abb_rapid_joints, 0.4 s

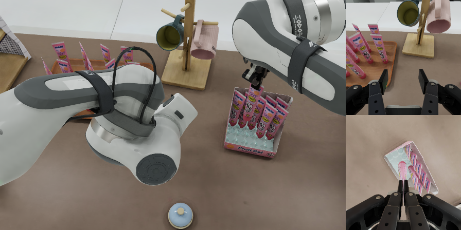R joints 65 9 -40 -96 3 104 -28, 537 -141 250, 2 -3 -100, 81 -59 3, 5. L joints -21 -6 -28 -135 86 141 -116, 515 101 181, 84 12 -52, 11 -99 -4, 57. Camera 2 2 851, 57 7 -82, 12 -99 -1
T_ROB_R: MoveAbsJ [64.7,9.3,-40.3,-96.2,2.6,103.9,-27.8], vmax, fine, tool0;
T_ROB_R: g_MoveTo 4.5;
T_ROB_L: MoveAbsJ [-20.5,-5.6,-27.6,-135.1,86.4,140.8,-116.3], vmax, fine, tool0;
T_ROB_L: g_MoveTo 57.2;

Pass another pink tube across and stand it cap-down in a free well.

T_ROB_R: MoveAbsJ [64.8,7.5,-41.3,-103.8,0.3,110.0,-23.5], vmax, fine, tool0;
T_ROB_R: g_MoveTo 0.3;
T_ROB_L: MoveAbsJ [-18.6,3.5,-25.7,-130.0,92.3,136.2,-124.1], vmax, fine, tool0;
T_ROB_L: g_MoveTo 57.8;
